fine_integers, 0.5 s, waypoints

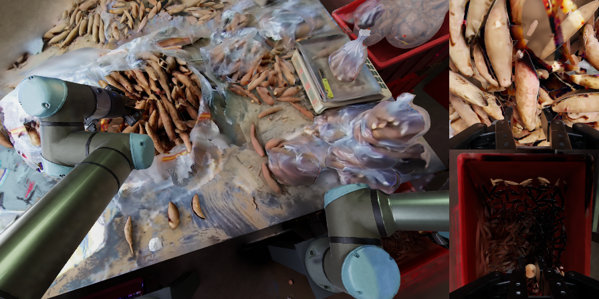R -51 -810 561, 0 0 -100, 100 8 0, 15. L 627 168 967, 46 -29 -84, 86 38 34, 38. Camera 161 -3 1536, 38 -10 -92, -28 -96 -1
-5126,-81019,56109,-21317,-23054,-46,1508,62682,16774,96671,14909,20947,388,3756

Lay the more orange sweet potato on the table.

-6038,-81684,41741,-21324,-23051,-70,1,63611,16183,95095,14920,20932,407,3368
